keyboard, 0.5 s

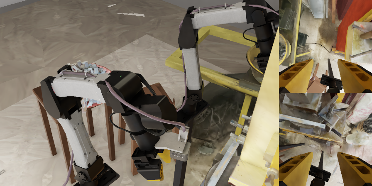R 61 656 503, 42 89 -20, -36 -4 -93, 58. L 491 662 940, 41 89 -21, -48 2 -88, 58. Camera 1651, 0 63 77, 100 0 0

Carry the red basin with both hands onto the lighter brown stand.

R> d42 f13 w107 k3 q25 j1 x1 L> d23 f14 w101 i2 q19 x1
